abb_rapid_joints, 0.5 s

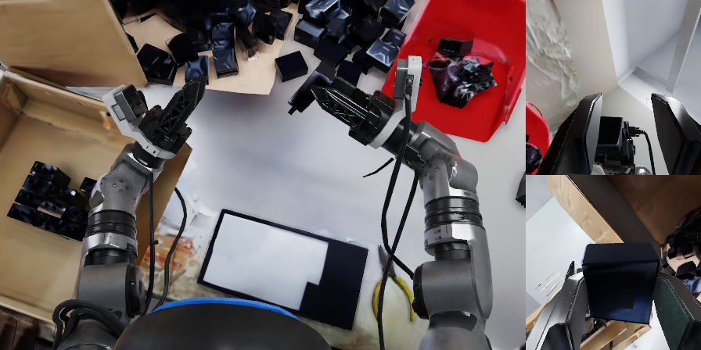R joints -56 -29 10 50 64 25 64, 397 -72 236, 46 86 19, 72 -24 -65, 42. L joints -48 18 13 52 -62 28 -68, 389 89 241, 54 -58 61, -70 8 71, 36. Camera 91 -8 753, 33 1 -94, 4 -100 0
T_ROB_R: MoveAbsJ [-55.6,-29.1,10.4,50.3,63.9,24.9,63.5], vmax, fine, tool0;
T_ROB_R: g_MoveTo 42.3;
T_ROB_L: MoveAbsJ [-48.1,18.2,12.8,52.3,-62.4,28.3,-68.4], vmax, fine, tool0;
T_ROB_L: g_MoveTo 35.9;

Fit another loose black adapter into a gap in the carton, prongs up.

T_ROB_R: MoveAbsJ [-55.5,-27.4,9.4,48.2,65.4,24.8,61.1], vmax, fine, tool0;
T_ROB_R: g_MoveTo 0.0;
T_ROB_L: MoveAbsJ [-49.4,17.2,12.1,52.1,-62.2,28.5,-68.6], vmax, fine, tool0;
T_ROB_L: g_MoveTo 35.6;
